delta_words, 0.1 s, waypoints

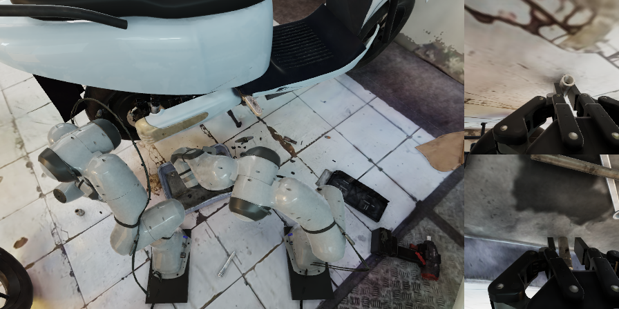R -188 1182 565, -33 86 40, -77 0 -64, 35. L -638 1191 550, 20 71 67, -96 1 28, 17. Camera 1208, -1 88 47, 100 1 0

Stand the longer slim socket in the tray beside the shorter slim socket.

R left 2 up 7 away 2 tipaway 0 close 1 L right 0 tipaway 0 close 16
